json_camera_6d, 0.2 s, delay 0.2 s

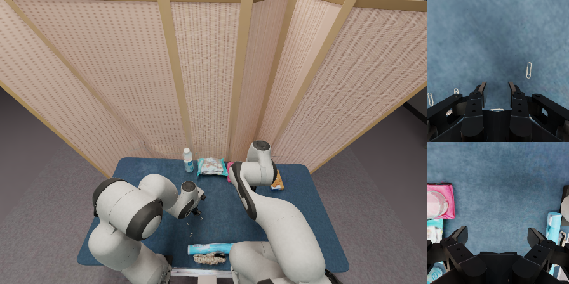R 190 230 938, -1 67 75, 2 75 -66, 85. L -130 447 1102, -2 69 72, 80 45 -40, 30. Camera 1171, 2 -67 -74
{"right": {"position": [0.190, 0.230, 0.938], "rotation": [1.000, -0.009, 0.015, 0.016, 0.747, -0.665], "gripper": 0.085}, "left": {"position": [-0.130, 0.447, 1.102], "rotation": [0.603, -0.569, 0.558, 0.797, 0.448, -0.405], "gripper": 0.030}}

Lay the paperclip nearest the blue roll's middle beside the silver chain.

{"right": {"position": [0.190, 0.230, 0.938], "rotation": [1.000, -0.009, 0.015, 0.016, 0.747, -0.665], "gripper": 0.085}, "left": {"position": [-0.080, 0.463, 1.092], "rotation": [0.597, -0.588, 0.545, 0.802, 0.451, -0.391], "gripper": 0.030}}
